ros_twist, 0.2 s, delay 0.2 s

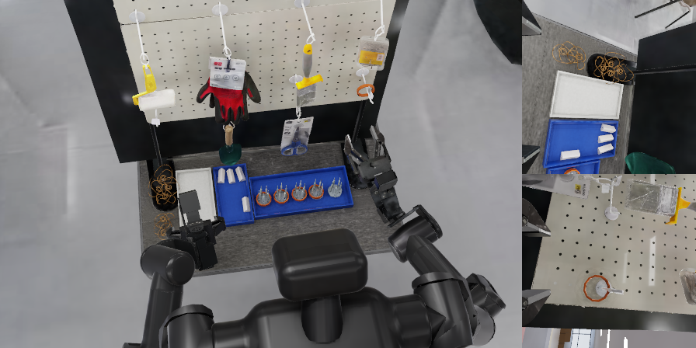R 561 -231 298, 94 20 27, 17 -98 14, 62. L 424 221 173, 64 8 -77, 13 -99 0, 107. Camera -262 144 1761, 45 -6 -89, -14 -99 0

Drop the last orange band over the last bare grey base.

right_twist: {linear: {x: 0.041, y: -0.035, z: 0.078}, angular: {x: 0.26, y: -0.43, z: -0.27}}
right_gripper: {position: 0.062}
left_twist: {linear: {x: 0.000, y: 0.000, z: 0.000}, angular: {x: 0.00, y: 0.00, z: 0.00}}
left_gripper: {position: 0.107}
